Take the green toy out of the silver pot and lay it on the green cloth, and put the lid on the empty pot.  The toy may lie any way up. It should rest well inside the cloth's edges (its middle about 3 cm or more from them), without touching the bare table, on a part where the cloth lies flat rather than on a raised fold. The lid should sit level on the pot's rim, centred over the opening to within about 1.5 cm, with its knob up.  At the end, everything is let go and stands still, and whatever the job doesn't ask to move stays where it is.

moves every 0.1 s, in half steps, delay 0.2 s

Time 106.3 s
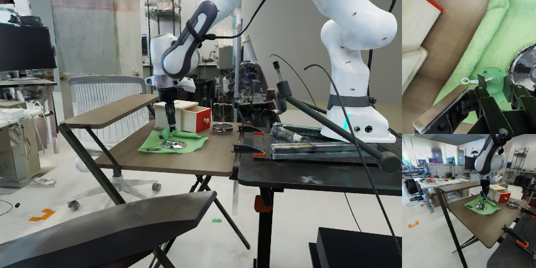C516 R473581544508599514511513401027e554444498

hold
hold
hold
hold
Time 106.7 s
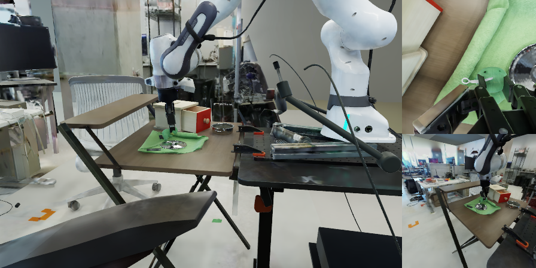C516 R473581544509599514510513401027e554445498

hold
R501498498500500500529
R501498498502500501529
R501498498502500501529
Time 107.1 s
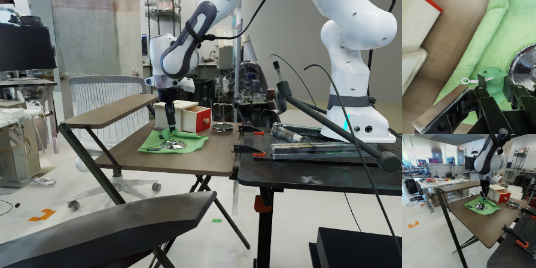C516 R473581544509599514510513401027e554445498

R501498498502500501521
R501498498500500500512
hold
hold
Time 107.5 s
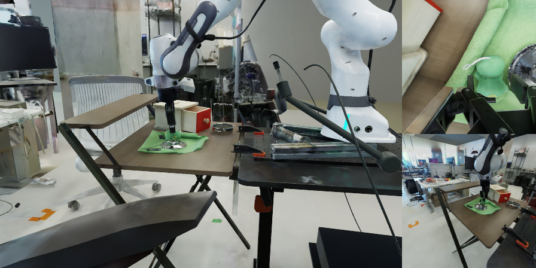C516 R473581544509599514510513401055e554445498

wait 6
R502470494497500503500
R503440487493500505500
R507434457488500508487
R515440435481498510487
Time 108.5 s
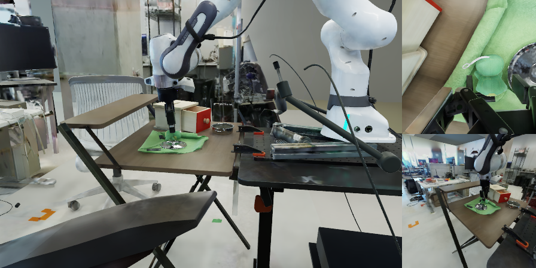C516 R472580544508599514510513401056e554444498

R522456422480498509490
R523474434482496506500
R520494447487496507500
R514508460491496505500
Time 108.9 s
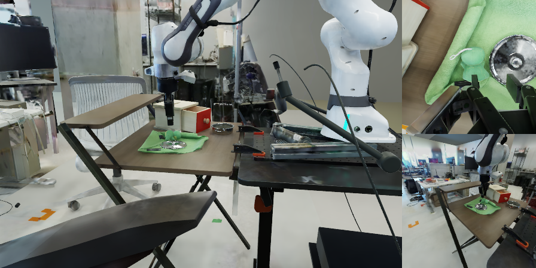C516 R471572537504600508508508401043e559438498

R511518468492496506500
R506518474495494506500
R505516478495494506500
R503514484495494506500
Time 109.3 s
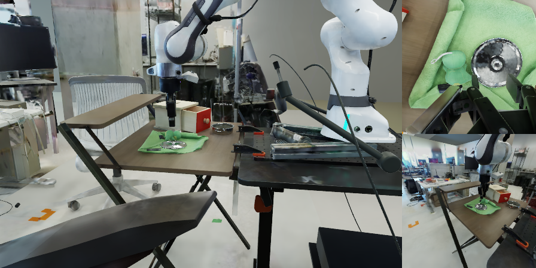C516 R474572529503600502508502400043e561435498

R501512486495496506500
R500512487496496505500
R500512487496496505500
R498510493498496506500
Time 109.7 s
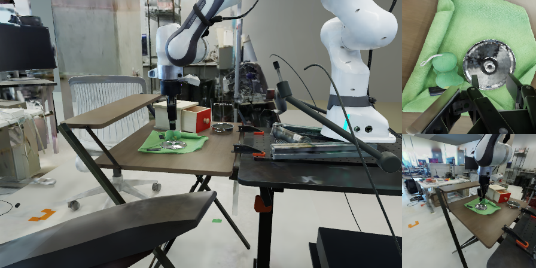C516 R474574526502600501508501400043e561435498

R497508497498496506500
R499506502499496504500
R497504503499496504500
R497504503499494504500
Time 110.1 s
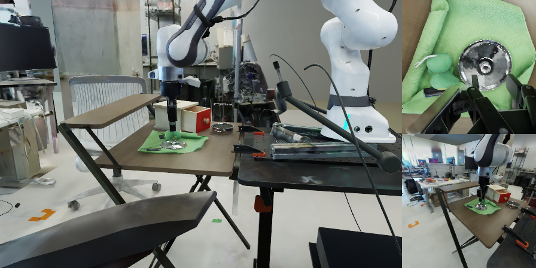C516 R474575525501600500508500400043e561435498

R497504503499494504500
R500504503
hold
hold
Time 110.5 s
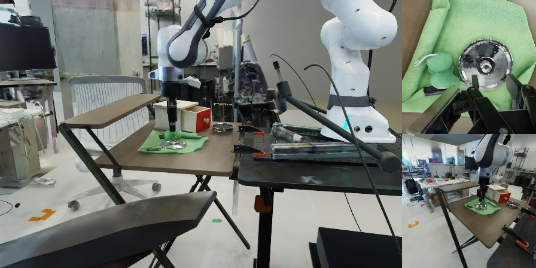C516 R474576525500600500509500400043e561435498

hold
R500496497
R500496497
R501496498
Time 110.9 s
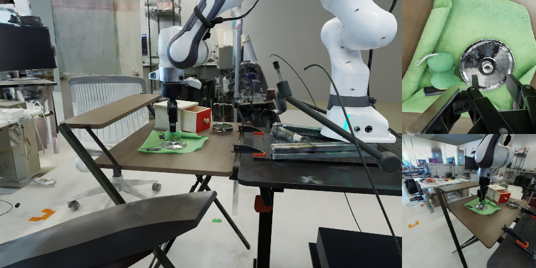C516 R474576525499600500510500401043e561435499

hold
hold
hold
hold
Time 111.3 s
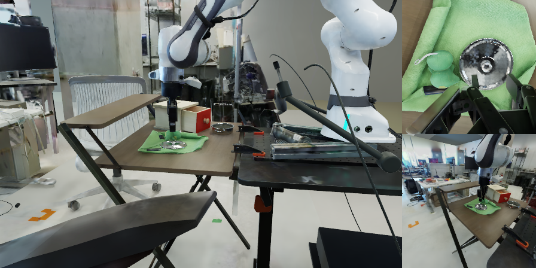C516 R474576525499600500510500401043e561435499

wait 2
R500520500
R500536500
R499548502
R496548505
R494548508
R491544508
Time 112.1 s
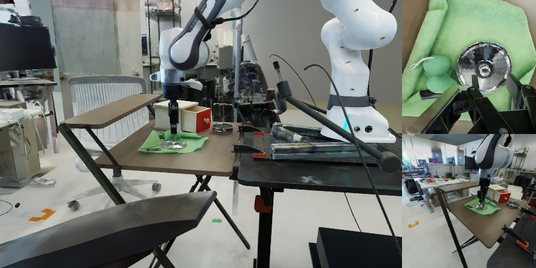C516 R475578524499600499510499401043e561436499

R488540506
R486536504
R485536506
R483534505
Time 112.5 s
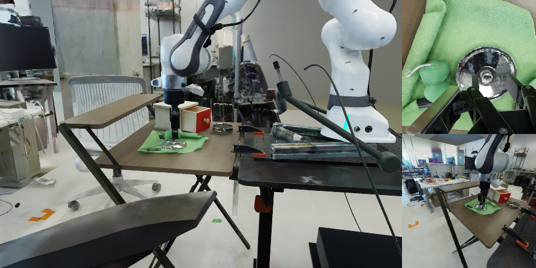C516 R476583524500600499510499401043e559438499

R482536506
R482530506
R481524505
R481520505
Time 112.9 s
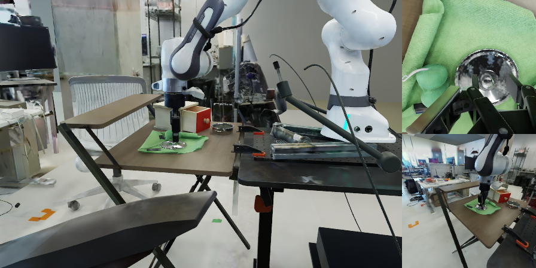C516 R477585524500600499510499401043e558439499

R481516505
R481516505
R482516506
R485516506
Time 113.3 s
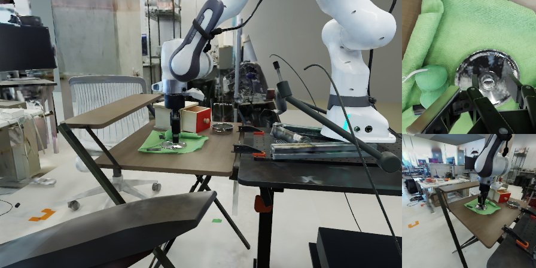C516 R476586524500600499510499401043e557440499

R489514504
R493508502
R497502500
hold
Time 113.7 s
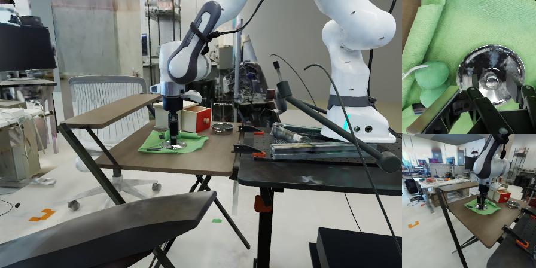C516 R475588525499600500510500401043e555442499

R501496498
R501496498
R504496498
R504496498
R504496498
R504496498
R504496498
R504496498
R504496498
R504496498
R504496498
R504496498
R506498499
R506498499
